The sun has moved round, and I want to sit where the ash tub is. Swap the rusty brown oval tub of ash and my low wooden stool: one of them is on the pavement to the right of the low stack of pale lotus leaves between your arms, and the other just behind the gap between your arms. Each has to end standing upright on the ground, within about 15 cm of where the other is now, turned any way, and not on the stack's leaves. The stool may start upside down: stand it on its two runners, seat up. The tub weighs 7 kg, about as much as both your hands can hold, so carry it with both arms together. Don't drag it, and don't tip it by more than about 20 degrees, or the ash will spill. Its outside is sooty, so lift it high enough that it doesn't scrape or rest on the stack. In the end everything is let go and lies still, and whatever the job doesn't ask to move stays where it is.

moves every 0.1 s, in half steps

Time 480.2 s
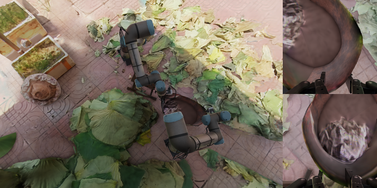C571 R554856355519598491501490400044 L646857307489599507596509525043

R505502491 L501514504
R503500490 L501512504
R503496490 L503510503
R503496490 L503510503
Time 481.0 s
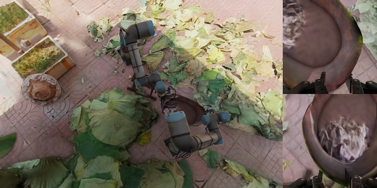C571 R554859355519598490501490401044 L646860307488599506596510525043

R500496492 L506508502
R503494490 L506506502
R503494490 L504504501
R505494489 L503504503
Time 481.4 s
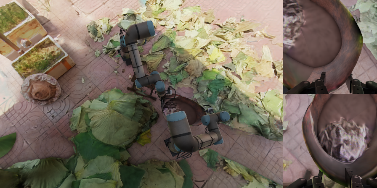C571 R554860355519598490501490401044 L646861307488599506596510525043

R505494489 L503502503
R505494489 L503504503
R505494489 L503504503
R503494489 L501504502
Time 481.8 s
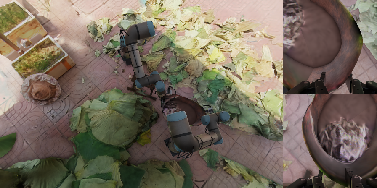C571 R554861355519598490501490401044 L646861307488599506596510525043

R503496490 L501506502
R500500500500500500490 L500500500
hold
R499500502 L498498499
R497498503
R496498505
R496498505 L500498500
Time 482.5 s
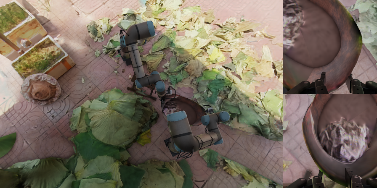C571 R555861355519598490501489401044 L646861307489599507596509525043

R496496505 L504498501
R499496504 L506498502
R499496502 L506498502
R500496500 L506498502
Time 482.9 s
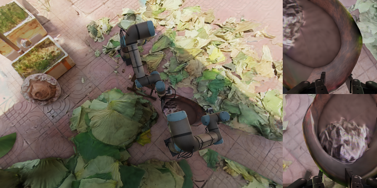C571 R555861356519598490501489401044 L646861307488599507596510525043

R501496498 L504498501
R501496496 L502498501
R502496494 L500498500
R505496491 L498498499
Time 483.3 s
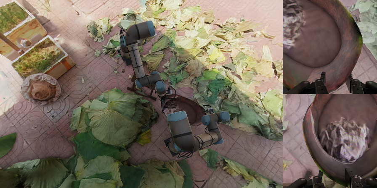C571 R555861356519598490502490401044 L646862307488599507596510525043

R505496491
R504496493
R500500500 L500500500
hold
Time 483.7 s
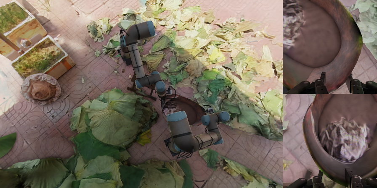C571 R555861356519598490502490401044 L646861307489599507596510525043

R500498500 L502500501
R498496501 L504500501
R498494501 L506500502
R497494503 L508500502
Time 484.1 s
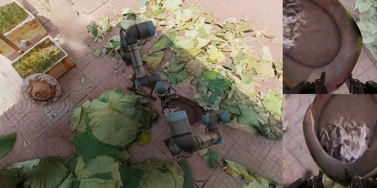C571 R555861356519598490501489401044 L646862307488599507596510525043

R497494503 L508500502
R497494503 L508500502
R497494503 L506500502
R496494501 L506498500
R496494501 L506498500
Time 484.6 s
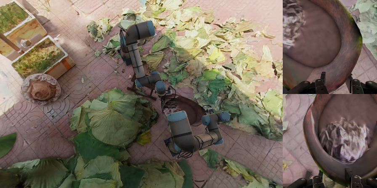C571 R555861356519598490502489401043 L646862307488599507596510526043

R496494501499488502535 L506498500498514499540
R496494501497474503535 L506498500496526501540
R496494501494466505536 L506498500496536501540
R496494499494462505537 L504498499495538503540
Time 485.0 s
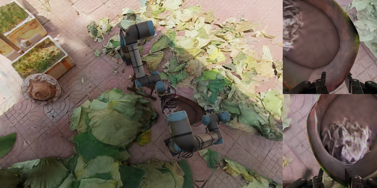C571 R555861356519598491510489401052 L647861307488599506598510518050

R497486497494472505534 L504492499496530501540
R495476496495480503517 L502484501498522501529
R490452497498490501500 L504464499499514502514
R488430498 L507444498500508500505
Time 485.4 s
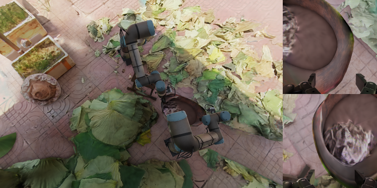C571 R554859357518598491520487403078 L647860307488599506599511508082

R481396507498500501500 L510416495500504500507
R475370513498504501500 L512392493
R483388543493530504500 L515372492
R489416572488554507500 L516360490
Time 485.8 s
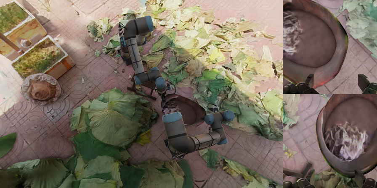C571 R552846359517598489516486402078 L649848306488599506599511507087

R501468596481576507500 L514370489
R510512612476592503500 L513380491
R514542621473598500500 L509408492
R515560625470602495500 L508430494
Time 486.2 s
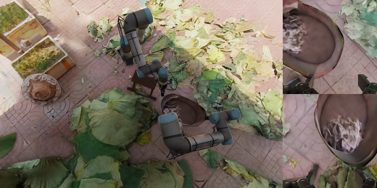C571 R553846371508597476482478404078 L650834305488599506599511508087

R512566633469602491500 L506456495
R511566639468602488500 L503474497
R507564644467600484500 L501486498
R504562647468598482500 L500492500
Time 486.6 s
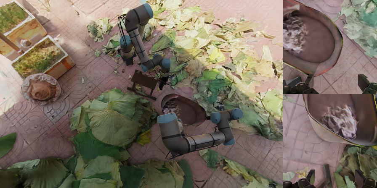C571 R554855388499593463444469424078 L651829305488599506599511508087

R499558650465596479500
R495556651463594476500
R488552651462594474500
R482552651461592472500
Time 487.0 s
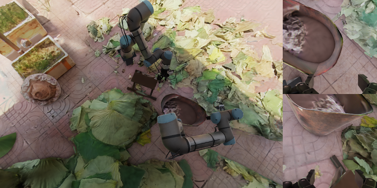C571 R554862406489587452416466457078 L651829305488599506599511507087

R476548651458592467500
R472546650456590464500
R466548649455588462500
R463548645454588459500
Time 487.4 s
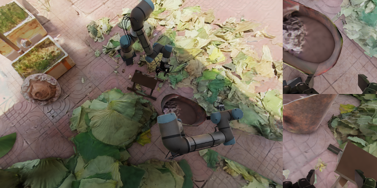C571 R551868424481580443403475498078 L651829305488599506599511507087

R459552630454582459500
R456556612454576459500
R455562566462558468500
R457568525472540475500
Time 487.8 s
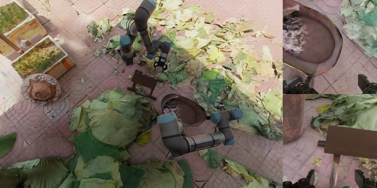C571 R546875438474572436405493532078 L651829305488599506599511507087

R466558496482524484500
R472548481490512491500
R482530482495506496500
R488518486
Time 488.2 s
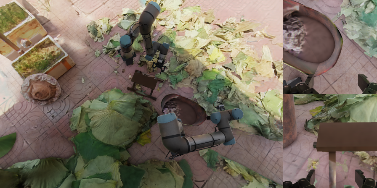C571 R543881437472570434408500539078 L651829305489599506599511507087

R494510492
R497504495
R499502496
hold
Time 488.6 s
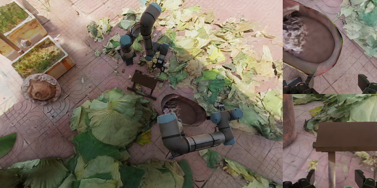C571 R542882436472570434408500539078 L651829305488599506599511507087

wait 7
R497506495
R495514488
R488532469
R483550451
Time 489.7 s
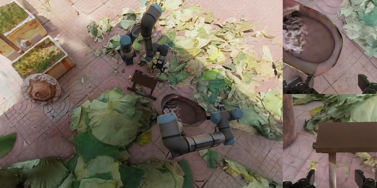C571 R542884434472569434408500539078 L651829305488599506599511507087

R476570432
R470586420
R469582422
R469576428
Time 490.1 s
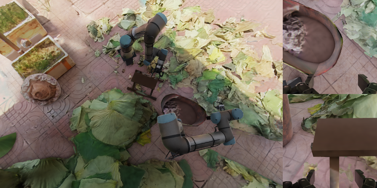C571 R539893426472569434408500539078 L651829305488599506599511507087

R475560444
R481546459
R487530473
R492518485
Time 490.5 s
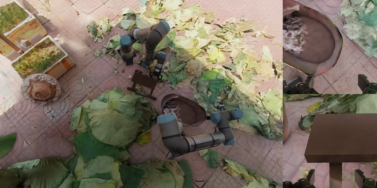C571 R536899420472569434408500539078 L651829305488599506599511507087

R496510493
R499506498
hold
hold
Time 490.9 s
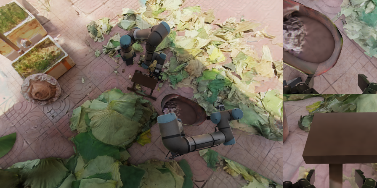C571 R536900419472569434408500539078 L651829305488599506599511507087

R500500500500500500460
R500500500500500500460
R500498500500500500460
hold
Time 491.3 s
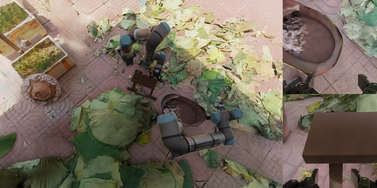C571 R536900419472570434408500539058 L651829305488599506599511507087

R500498500500500500460
R500498500500500500460
R500498500500500500463
R500498500500500500463
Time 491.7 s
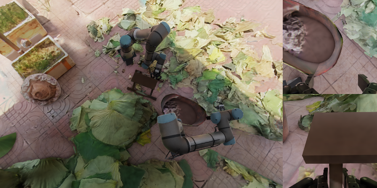C571 R536900419472570434408500539025 L651829305488599506599511507087

R500500500500500500472
R500500500500500500479
R500500500500500500479
R500500500500500500479
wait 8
R500494500
R500488500
R500470500497498503490
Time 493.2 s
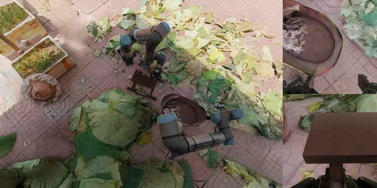C571 R536899419472570434408500539021 L651829305488599506599511507087

R500456500496498505490
R500432500491494510490
R500412500485492514490
R499382498485492516490
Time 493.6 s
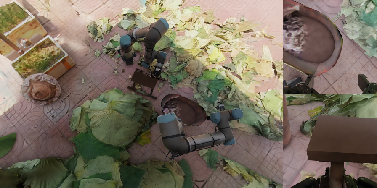C571 R536892419471567431407499538022 L651829305488599506599511507087

R495358496485492516490
R486336490493496510490
R475322484500500506490
R463314476508504500490
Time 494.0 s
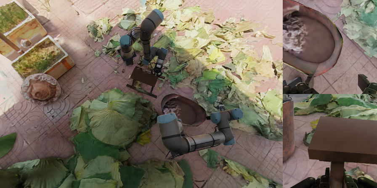C571 R535873418469562428407495536022 L651829305488599506599511507087

R451312469514508496490
R440314463519510491490
R431316459522512490490
R419324455525510487490
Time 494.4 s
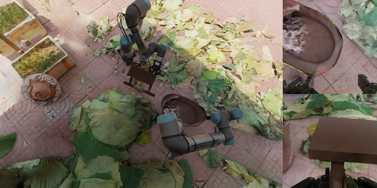C571 R528851413468568434408495539022 L651829305488599506599511507087

R407330455527508487490
R386346462529500486490
R367358469529494486490
R350380478529484486490
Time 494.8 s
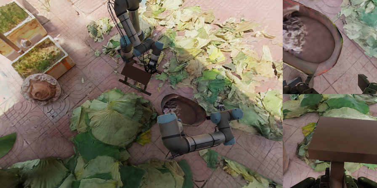C571 R515832408472578444408495540022 L651829305488599506599511507087

R338398485529478486490
R326418494527470487490
R320436501527466487490
R316450508526462489490
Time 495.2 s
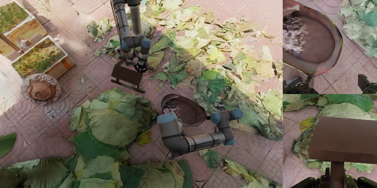C571 R495822407482586452404496529022 L651829305488599506599511507087

R315462512526460491490
R314470515525458493490
R315476518525456493490
R313482519523454494490
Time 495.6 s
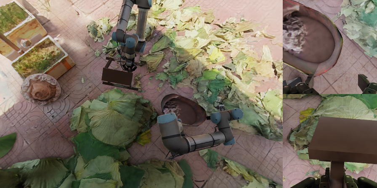C571 R472819408492592461401497511022 L651829305488599506599511507087

R313488524520454496490
R312496529518452497490
R312504534515452498490
R312516542513454500490
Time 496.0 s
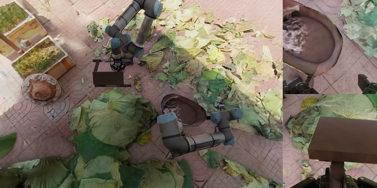C571 R449818412500595468400498491022 L651829305488599506599511507087

R314526549511454499490
R321542561502456499490
R329554570498456499490
R346574583489460497490
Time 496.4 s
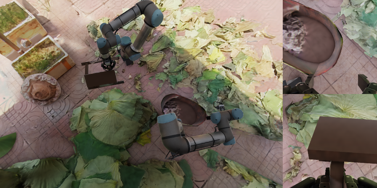C571 R427823418506596472404498473022 L651829305488599506599511507087

R361590594481464494490
R387608604471470491490
R409620610464476487490
R435628614458484485490
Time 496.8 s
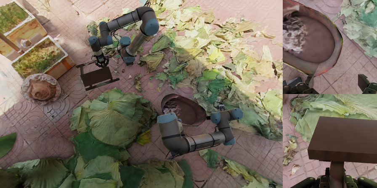C571 R412835431514592464408499460022 L651829305488599506599511507087

R455634616453488484490
R471638617451492483490
R480642615449496483490
R487644613449496483490
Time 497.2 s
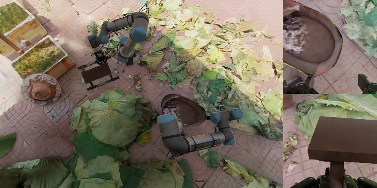C571 R408852445523582448410498456022 L651829305488599506599511507087

R490646610449498481490
R492648602451498481490
R496650599453498482490
R497646579462498487490
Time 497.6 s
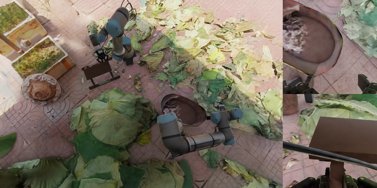C571 R406870459530569434410496456021 L651829305488599506599511507087

R501642561470498489490
R502626536481500494490
R503612520489500497490
R502586509494500498490
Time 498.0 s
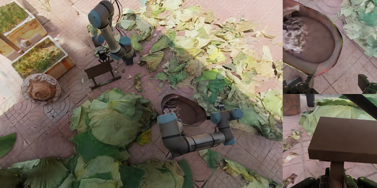C571 R406886464532561428410495456021 L651829305488599506599511507087

R503566503
R502542501
R502524499
R502512499
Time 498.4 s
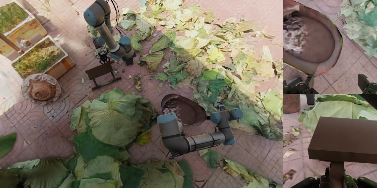C571 R406892465532561427410495456021 L651829305488599506599511507087

R501506498
hold
hold
hold
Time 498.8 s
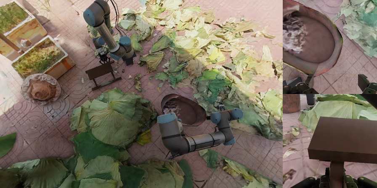C571 R406893465532560427410495456021 L651829305488599506599511507087

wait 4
R500502500
R500504500
R500506500
R499508502
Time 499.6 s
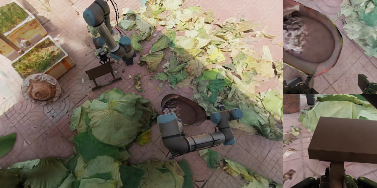C571 R406893465532560427410495456022 L651829305488599506599511507087

R499508502
R499508502
R500506500
R500506500
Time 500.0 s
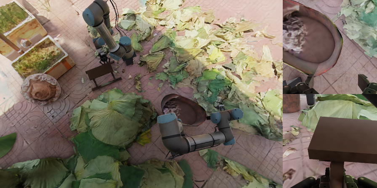C571 R406894465532560427410495456022 L651829305488599506599511507087

R500506500
R500508500
R502508501
R502508501
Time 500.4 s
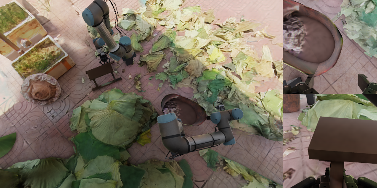C571 R406895465532560427410495456022 L651829305488599506599511507087

R500508500
R502506501
R500500500
R500500500
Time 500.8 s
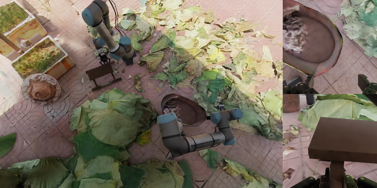C571 R406895464532560427410495456022 L651829305488599506599511507087

R501498498
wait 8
R498496499
R496490499
R482484490498506499490
R470480483498510499490
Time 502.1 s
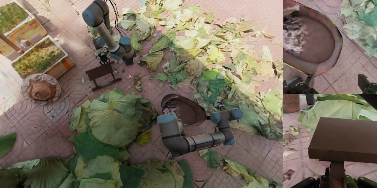C571 R405894464532560427410495457022 L651829305488599506599511507087

R448484472498516501490
R432490461498520501490
R428502460498520501490
R428512462498520501490
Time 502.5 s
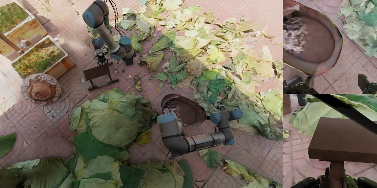C571 R399892459526559424407494463022 L651829305488599506599511507087

R447520469498516499490
R462522480498510499490
R476518489500506500490
R487514494
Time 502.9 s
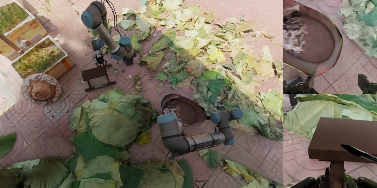C571 R394895456523559422405494468022 L651829305488599506599511507087

R492508498
R496506499
R496504501
R498502501
